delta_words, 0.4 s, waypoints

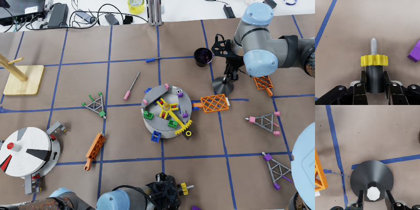R 257 719 457, 0 100 0, 10 0 99, 35. L 37 785 26, 56 82 15, 26 0 -97, 27. Camera 803, -4 91 42, 100 4 0

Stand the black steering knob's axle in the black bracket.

R right 0 open 1 L right 3 up 83 away 13 tipaway 8 cw 8 tipleft 8 close 27
